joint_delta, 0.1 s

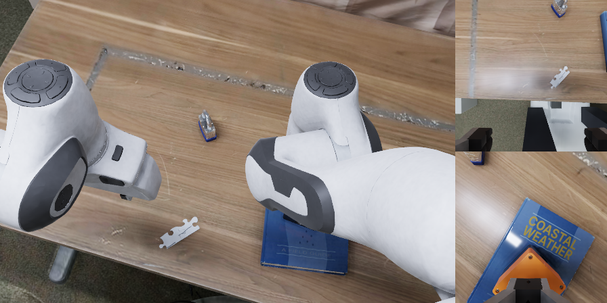R joints 24 16 0 -129 -2 145 34, 499 -31 151, 1 -1 -100, 59 -81 2, 0. L joints -14 -37 18 -161 13 125 39, 330 271 281, 0 -1 -100, 0 -100 1, 75. Camera 71 8 1038, 43 11 -90, 24 -97 0

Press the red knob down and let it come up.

R483460500435516518476500 L500500500500500500500503
